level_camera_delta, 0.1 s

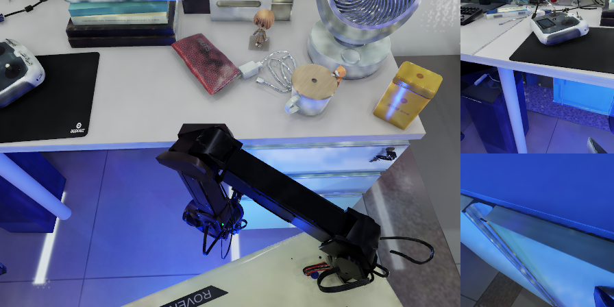R 43 872 363, 42 61 67, 27 -79 55, 86. L -434 489 123, -40 21 89, 91 6 40, 87. Camera 597, 0 86 51, 100 0 0

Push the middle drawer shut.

R492493510504500502501 L500500500
